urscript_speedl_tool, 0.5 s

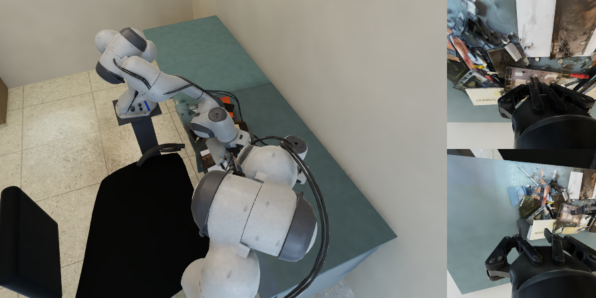R 188 991 608, -8 98 19, -37 -20 91, 62. L 76 1082 811, 29 95 12, -38 0 92, 9. Camera 1112, 0 78 63, 100 0 0

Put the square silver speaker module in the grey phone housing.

speedl(in_tool([0.000, 0.000, 0.000, 0.00, 0.00, 0.00]), a=5) # right
rq_move(75) # right
speedl(in_tool([-0.001, 0.000, 0.000, 0.00, 0.00, 0.00]), a=5) # left
rq_move(195) # left
